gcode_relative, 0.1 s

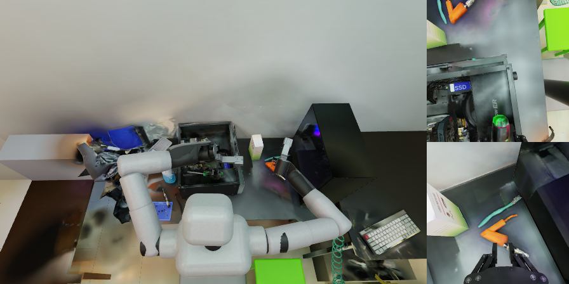R 478 -406 170, 53 -24 -81, -42 -91 0, 18. L 367 -32 240, 2 -19 -98, -100 6 -4, 30. Camera -120 5 1346, 53 -1 -85, -2 -100 0

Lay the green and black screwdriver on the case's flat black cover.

T1 G91 G1 X0.0 Y0.0 Z0.0 A0.0 B0.0 C0.0 S17.9
T2 G91 G1 X0.3 Y-4.6 Z-2.1 A0.1 B0.2 C0.7 S19.5
